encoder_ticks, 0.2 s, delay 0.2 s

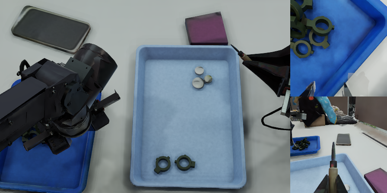R joints -5 125 61 64 -76 0, 459 -177 122, 33 94 -1, 94 -33 -3, 10. L joints -30 110 85 -56 -12 -61, 360 124 63, 18 10 -98, 53 -85 1, 37. Camera 12 -18 860, 46 3 -89, 0 -100 -3
1994,3465,2748,2771,1179,2043,10,1702,3295,3017,1413,1916,1350,37

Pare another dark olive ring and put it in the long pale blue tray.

1994,3465,2748,2771,1179,2043,0,1749,3236,2930,1496,1862,1455,37
